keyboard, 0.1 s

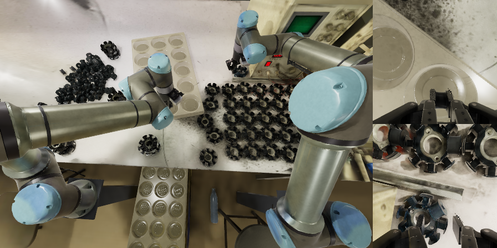R 283 707 614, 15 99 6, -97 16 -16, 45. L -100 712 386, 0 100 0, -69 0 -73, 17. Camera 745, -1 93 37, 100 1 0

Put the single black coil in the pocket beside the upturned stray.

R> f2 L> f2 x17
